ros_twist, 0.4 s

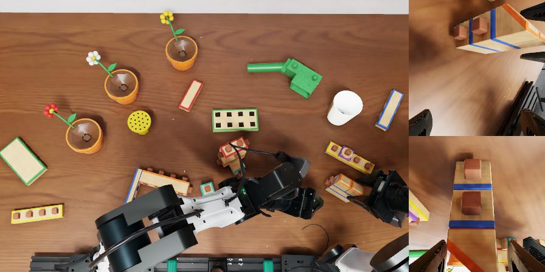R 184 -335 83, 33 48 -82, -83 55 -1, 46. L 161 -216 77, 4 -80 -60, -37 -57 73, 67. Camera 24 31 901, 34 0 -94, 0 -100 0

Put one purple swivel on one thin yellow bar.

right_twist: {linear: {x: -0.018, y: -0.021, z: 0.048}, angular: {x: -0.09, y: -0.02, z: 0.09}}
right_gripper: {position: 0.047}
left_twist: {linear: {x: -0.016, y: 0.119, z: -0.045}, angular: {x: 0.75, y: -0.39, z: -0.41}}
left_gripper: {position: 0.076}
